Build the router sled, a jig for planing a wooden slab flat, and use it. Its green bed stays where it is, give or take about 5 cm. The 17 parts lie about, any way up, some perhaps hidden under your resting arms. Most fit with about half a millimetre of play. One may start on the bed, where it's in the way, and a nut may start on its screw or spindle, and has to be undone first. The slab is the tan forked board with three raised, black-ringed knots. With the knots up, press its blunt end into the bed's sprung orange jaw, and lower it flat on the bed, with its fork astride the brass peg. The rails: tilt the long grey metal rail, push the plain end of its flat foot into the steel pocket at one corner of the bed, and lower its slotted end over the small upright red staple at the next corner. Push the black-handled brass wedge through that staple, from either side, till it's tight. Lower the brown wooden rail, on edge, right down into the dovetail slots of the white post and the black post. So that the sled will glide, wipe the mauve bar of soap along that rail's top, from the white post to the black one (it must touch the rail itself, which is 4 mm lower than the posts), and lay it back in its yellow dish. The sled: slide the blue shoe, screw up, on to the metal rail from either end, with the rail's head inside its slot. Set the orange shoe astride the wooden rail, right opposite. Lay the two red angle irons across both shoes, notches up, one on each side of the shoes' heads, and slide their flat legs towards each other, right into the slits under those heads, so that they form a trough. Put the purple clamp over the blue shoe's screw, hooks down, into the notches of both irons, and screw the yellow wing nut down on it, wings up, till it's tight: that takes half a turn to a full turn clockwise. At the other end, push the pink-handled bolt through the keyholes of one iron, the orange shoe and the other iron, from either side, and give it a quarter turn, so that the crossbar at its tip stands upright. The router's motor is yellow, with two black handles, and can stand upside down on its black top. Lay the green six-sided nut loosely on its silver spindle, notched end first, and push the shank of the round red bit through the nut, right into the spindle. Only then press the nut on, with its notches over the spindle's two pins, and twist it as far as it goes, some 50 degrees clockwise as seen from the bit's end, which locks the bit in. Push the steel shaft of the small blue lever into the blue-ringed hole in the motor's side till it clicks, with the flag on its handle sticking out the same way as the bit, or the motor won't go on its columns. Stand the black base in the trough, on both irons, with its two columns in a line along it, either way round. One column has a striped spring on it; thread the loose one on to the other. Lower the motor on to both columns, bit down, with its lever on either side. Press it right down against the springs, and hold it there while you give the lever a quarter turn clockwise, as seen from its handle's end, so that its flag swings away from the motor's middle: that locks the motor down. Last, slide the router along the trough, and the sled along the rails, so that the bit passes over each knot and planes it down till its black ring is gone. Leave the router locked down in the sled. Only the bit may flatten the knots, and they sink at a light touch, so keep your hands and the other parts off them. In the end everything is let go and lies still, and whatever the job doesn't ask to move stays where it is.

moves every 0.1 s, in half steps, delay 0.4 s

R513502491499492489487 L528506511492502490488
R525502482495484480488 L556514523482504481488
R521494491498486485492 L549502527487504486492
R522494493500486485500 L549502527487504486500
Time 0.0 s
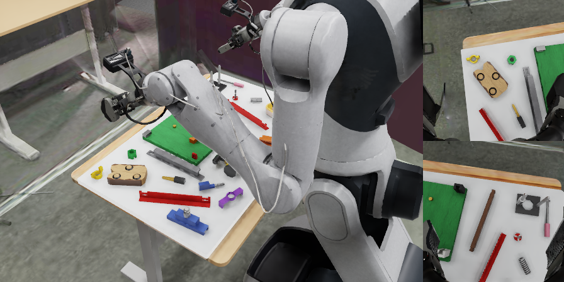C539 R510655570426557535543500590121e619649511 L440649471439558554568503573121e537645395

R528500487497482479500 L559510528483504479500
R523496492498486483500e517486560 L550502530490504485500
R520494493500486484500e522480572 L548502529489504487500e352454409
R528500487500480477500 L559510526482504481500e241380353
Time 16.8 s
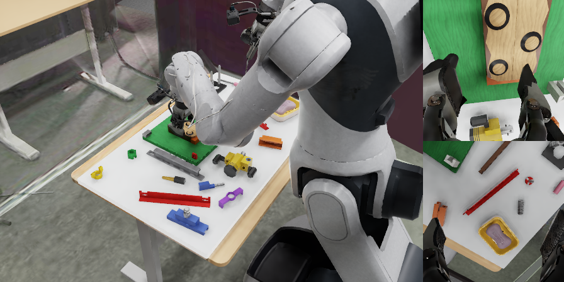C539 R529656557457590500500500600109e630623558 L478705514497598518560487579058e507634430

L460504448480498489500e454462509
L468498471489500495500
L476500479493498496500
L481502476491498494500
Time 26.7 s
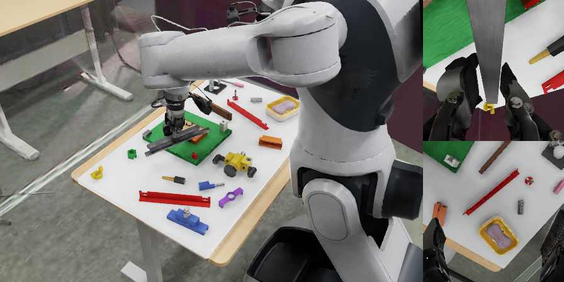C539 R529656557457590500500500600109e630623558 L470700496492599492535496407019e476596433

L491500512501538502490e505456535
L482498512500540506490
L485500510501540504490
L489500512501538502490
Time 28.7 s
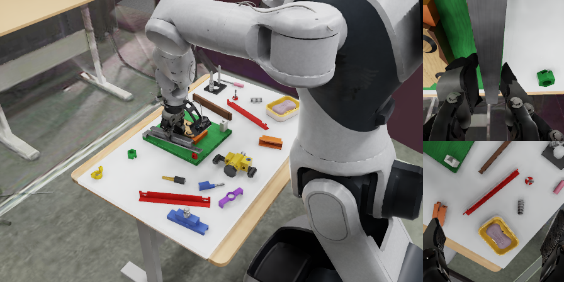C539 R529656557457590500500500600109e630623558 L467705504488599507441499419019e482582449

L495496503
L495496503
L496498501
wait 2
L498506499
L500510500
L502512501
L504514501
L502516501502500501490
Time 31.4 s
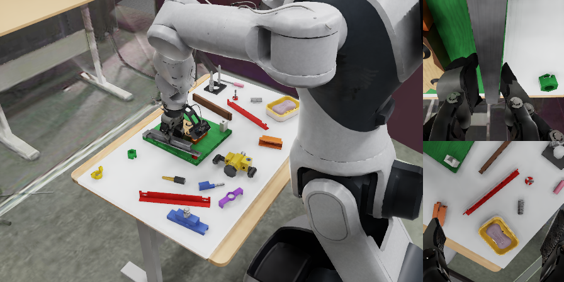C539 R529656557457590500500500600109e630623558 L466709505487599508442499419019e482585449

L495502505
L497500503
L495498503
L495498503
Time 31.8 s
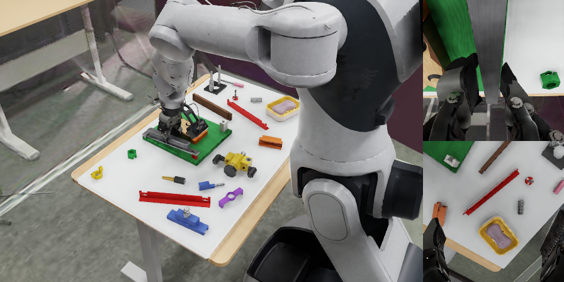C539 R529656557457590500500500600109e630623558 L464709506488599508442499419019e483586450

L495498503
L495498503
L495498503
L495498503
L495498503
L495498503
L495498503
L495498503
L495498503
L495498503
L495498503
L495498503
L495498503
L495498503
L495500503503500505490
L498502501502500507490
L498502501503500505490
L498502501505500505490
hold
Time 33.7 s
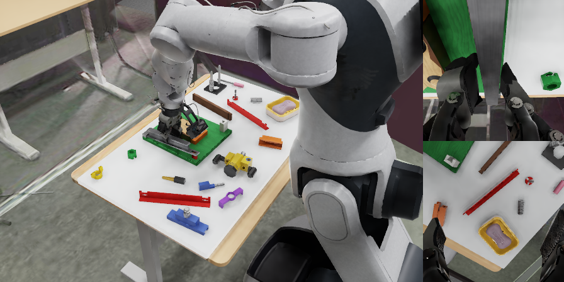C539 R529656557457590500500500600109e630623558 L464709506488599508442499419019e483587450

hold
hold
hold
hold
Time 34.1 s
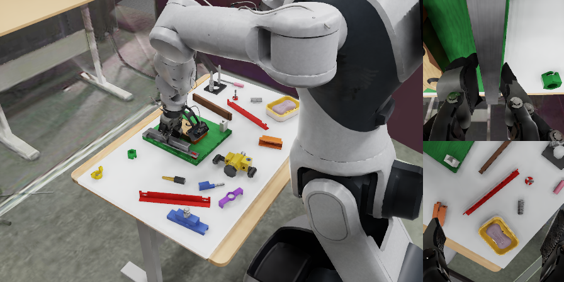C539 R529656557457590500500500600109e630623558 L464710506484598510441499419019e483587450

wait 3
L498500501
L498504499503500505490
L498504499505500505490
L500506500505500505490
L500506500505500505490
L500506500505500505490
hold
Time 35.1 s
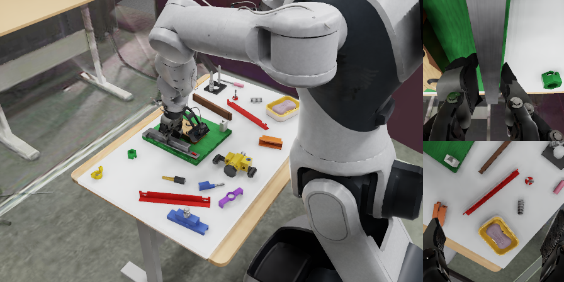C539 R529656557457590500500500600109e630623558 L464710506482598511441499419019e483587449

hold
hold
hold
L501500498500500500525
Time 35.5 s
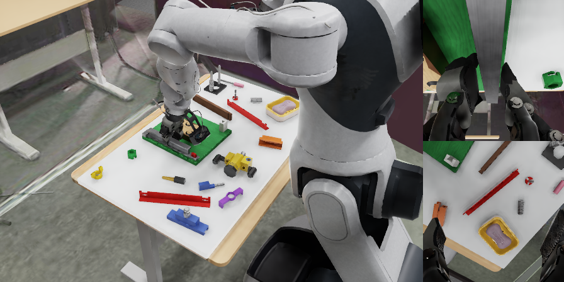C539 R529656557457590500500500600109e630623558 L464711506479597514441499419019e482587448

L501500498500500500525
L502500499499500498521
L506502500499500498505
L504500501
L506502500
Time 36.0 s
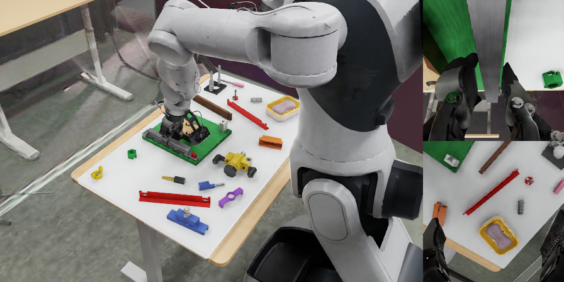C539 R529656557457590500500500600109e630623558 L464711506478596515441499419030e482588448

L506502500
L512474495
L519446492
L524446471499496496512
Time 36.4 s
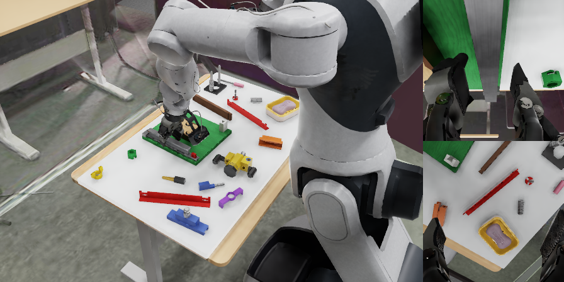C539 R529656557457590500500500600109e630623558 L463711506478597515442499419043e482587448

L528462447496490491512
L526480449494490490508
L525492451496490491500
L528502439495486488500
L532508426491484485500
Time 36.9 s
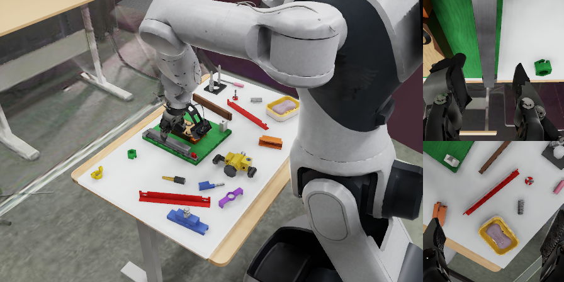C539 R529656557457590500500500600109e630623558 L466703502479597513443499418049e478580444

L522504456496490491500
L522508456496492491500
L527514443495488488500
L528516433493486488500
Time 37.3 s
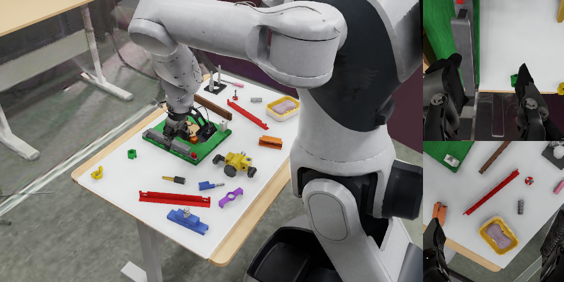C539 R529656557457590500500500600109e630623558 L470702491485598508451500413054e474577437

L523514450494490490500
L521512460494492490500
L520510462496492491500
L521510460496494493500
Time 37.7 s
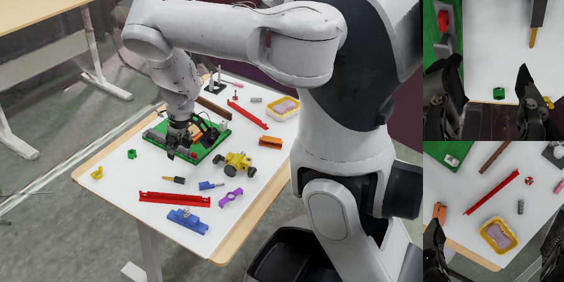C539 R529656557457590500500500600109e630623558 L473704481490599505458500409054e472576432

L519510466496494493500
L517508474496496493500
L516506479497496495500
L515506481
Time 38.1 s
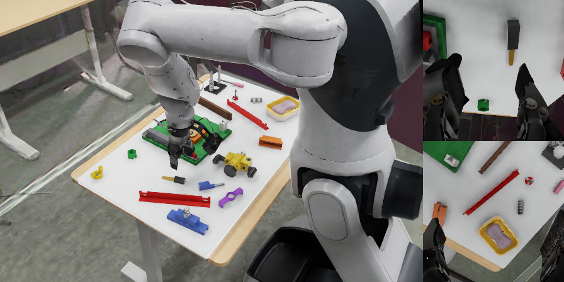C539 R529656557457590500500500600109e630623558 L475706473494600502464500407054e470577427

L515506481497498495500
L515506481498496493500
L515506481497496495500
L514504485
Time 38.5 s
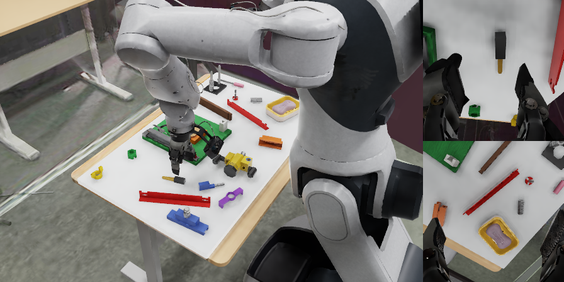C539 R529656557457590500500500600109e630623558 L477707469496600500467499406054e470577425

L513502491
L510502494
L508502494
L507502496
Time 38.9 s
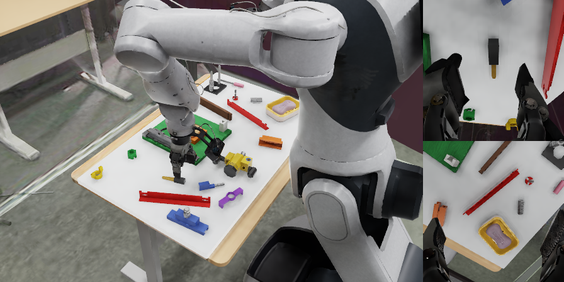C539 R529656557457590500500500600109e630623558 L478707466498600500469499405054e469578423

L507502496
L509502496
L509502496
L509502496
L509502496
L509502496
L507500498
L505500497
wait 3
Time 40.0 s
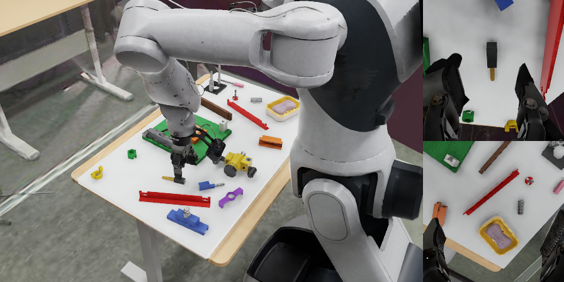C539 R529656557457590500500500600109e630623558 L478708466498600499469499405054e469578423

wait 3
L493516502501500498485
L488530505500500500485
L487526503499500502490
L496522501
L494524500
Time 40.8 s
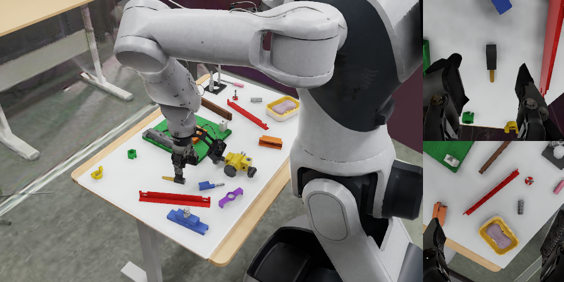C539 R529656557457590500500500600109e630623558 L479708466499600499469499405052e469578423

L496518501
L498516501
L499516502
L500516500
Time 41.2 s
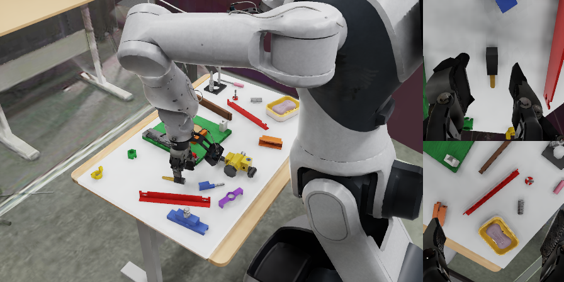C539 R529656557457590500500500600109e630623558 L477713466499600499469499405040e470582425

L500514500
L498516499
L500516500
L498510499
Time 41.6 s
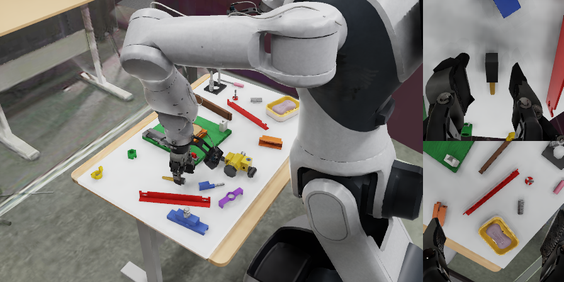C539 R529656557457590500500500600109e630623558 L477716466499600499469499405040e471584426

L500504500500500500460
L498502501500500500460
L499502502500500500473
L499502502500500500487
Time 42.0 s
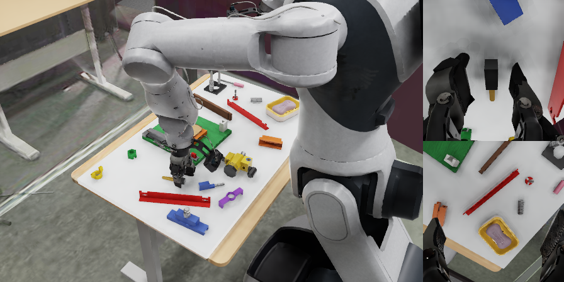C539 R529656557457590500500500600109e630623558 L477718466499600499469499405040e471586427

L500502500500500500487
L500502500502500501487
hold
hold
